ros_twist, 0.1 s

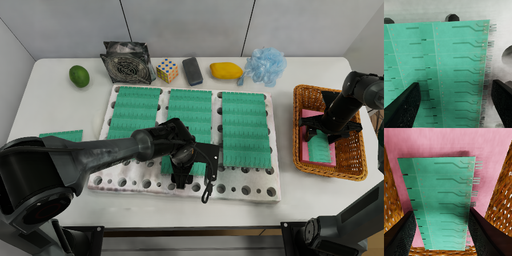R 281 -390 50, -13 2 -99, -14 -99 0, 60. L 208 14 57, 9 -5 -99, -99 9 -10, 79. Camera -17 2 730, 45 -1 -89, -2 -100 0

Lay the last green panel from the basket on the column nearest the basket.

right_twist: {linear: {x: -0.021, y: 0.035, z: 0.177}, angular: {x: -0.06, y: -0.31, z: -0.34}}
right_gripper: {position: 0.055}
left_twist: {linear: {x: 0.066, y: 0.190, z: 0.103}, angular: {x: -0.01, y: 0.10, z: 0.09}}
left_gripper: {position: 0.080}
